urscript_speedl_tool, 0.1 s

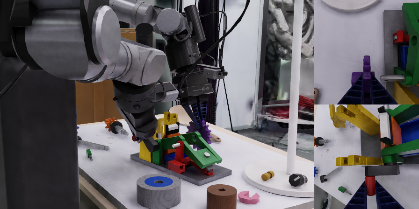R -46 304 1057, 5 71 71, 54 58 -62, 15. L 116 302 1153, 27 91 -32, -75 -1 -66, 11. Camera 385, 0 21 98, 100 0 0

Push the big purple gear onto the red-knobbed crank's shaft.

speedl(in_tool([0.015, 0.007, -0.026, 0.00, 0.00, 0.00]), a=5) # right
rq_move(255) # right
speedl(in_tool([0.000, 0.000, 0.000, 0.00, 0.00, 0.00]), a=5) # left
rq_move(255) # left
